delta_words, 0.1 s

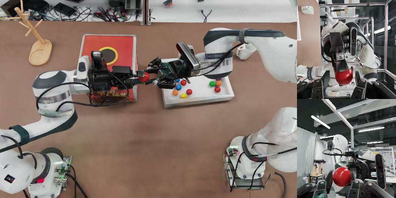R 1 556 315, -87 -28 -42, -43 -1 90, 36. L -14 553 312, 100 0 10, 0 -100 0, 52. Camera 1027, 2 92 38, 100 -2 0

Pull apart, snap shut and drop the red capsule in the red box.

R right 1 down 1 tipaway 0 close 36 L left 3 up 2 near 1 tipaway 0 open 1
